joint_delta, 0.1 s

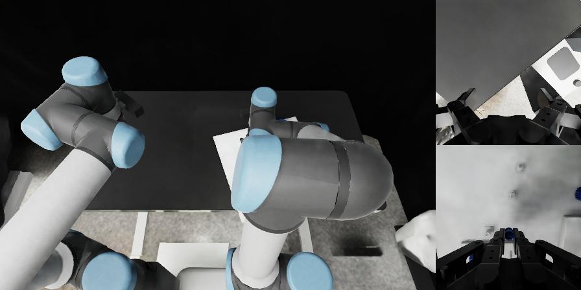R joints -186 -79 123 -135 -90 -22, 476 -165 60, 0 0 -100, 28 -96 1, 12. L joints -204 -116 117 -89 -90 17, 326 253 288, -4 2 -100, -66 -75 1, 85. Camera -81 -32 942, 54 1 -84, 0 -100 -1

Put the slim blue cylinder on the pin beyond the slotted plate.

R538474510518500537488
